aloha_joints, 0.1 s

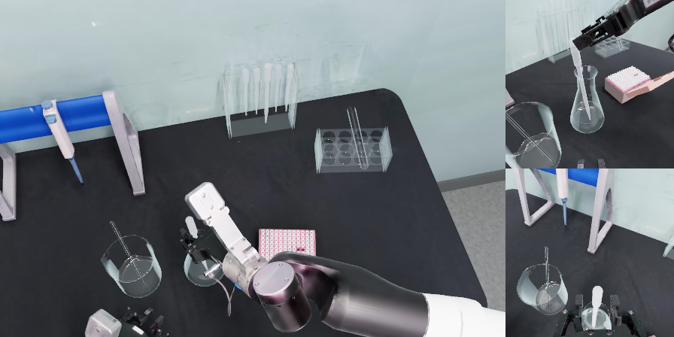R joints 52 37 -64 -118 90 37 -53, 467 14 220, 71 43 -56, 52 -85 0, 35. L joints 16 56 22 -126 -38 19 0, 354 117 107, 66 -57 -48, -66 -75 -1, 17. Camera 88 -24 1103, 48 -7 -88, -15 -99 0
[0.288, 0.976, 0.387, -2.193, -0.663, 0.340, 0.007, 0.24, 0.912, 0.640, -1.111, -2.068, 1.563, 0.652, -0.933, 0.51]

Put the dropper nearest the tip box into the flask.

[0.288, 0.976, 0.387, -2.193, -0.663, 0.340, 0.007, 0.24, 0.950, 0.675, -1.034, -2.164, 1.720, 0.710, -1.041, 0.53]
